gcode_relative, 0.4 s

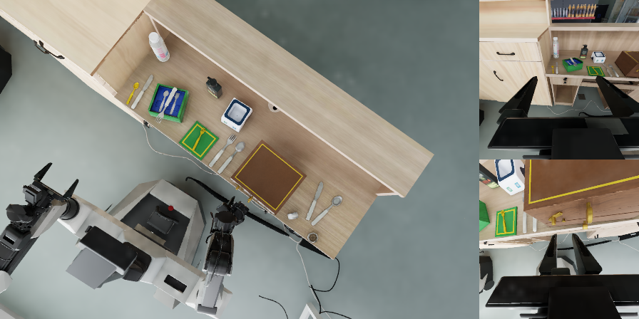R 351 -231 104, 76 8 -65, -14 -95 -28, 26. L 126 327 284, 100 0 -9, 0 -100 -1, 105. Camera 355 -239 1499, 10 6 -99, 51 -86 0

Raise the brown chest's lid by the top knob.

T1 G91 G1 X12.2 Y-34.9 Z8.3 A-14.9 B-1.0 C-0.8 S26.3
